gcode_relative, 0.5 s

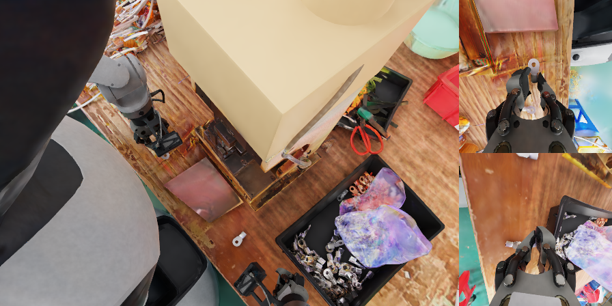R 240 -282 54, 33 39 -86, 91 13 40, 1. L 222 182 49, -5 -37 -93, -99 14 0, 12. Camera 145 -192 954, 22 24 -95, 75 -67 0

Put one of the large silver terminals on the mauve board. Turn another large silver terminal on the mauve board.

T1 G91 G1 X0.0 Y0.0 Z0.0 A0.0 B0.0 C0.0 S0.0
T2 G91 G1 X-3.2 Y-11.2 Z10.0 A0.4 B1.3 C8.9 S7.6
